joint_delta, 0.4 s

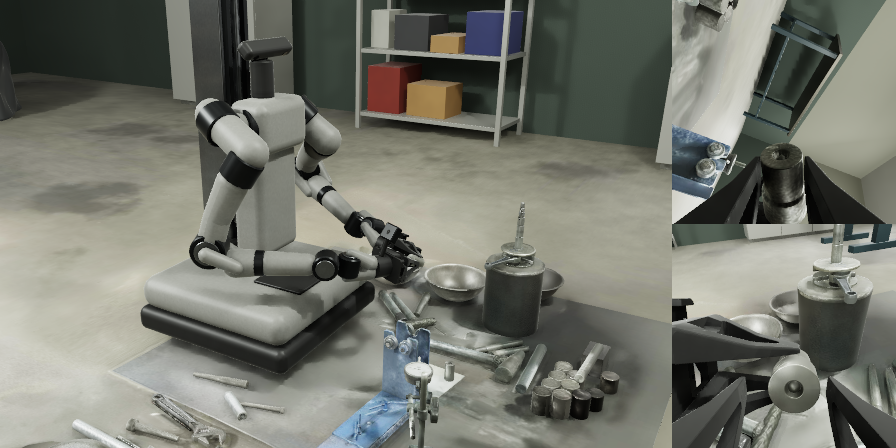R joints 24 23 -27 -122 -4 9 -43, 400 113 258, 31 94 -15, 94 -32 -7, 50. L joints 46 51 -2 -136 132 2 -14, 408 145 250, 94 -33 -6, 18 35 92, 27. Torso joints 43. Base. Camera 1064 -1358 947, -48 81 -34, 86 52 0

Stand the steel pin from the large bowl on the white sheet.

R494491494507493501512458 L500501500500500502500473 B500500500
